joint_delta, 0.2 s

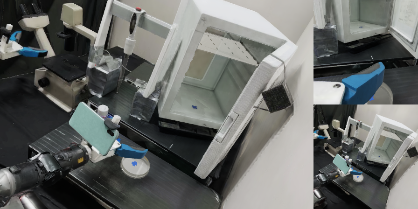R joints -8 32 -13 12 -10 126, 319 -52 81, 97 -22 -9, -22 -98 -1, 145. Camera -257 -303 631, 79 28 -54, 49 -82 29

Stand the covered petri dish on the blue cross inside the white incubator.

R392340502508693491500
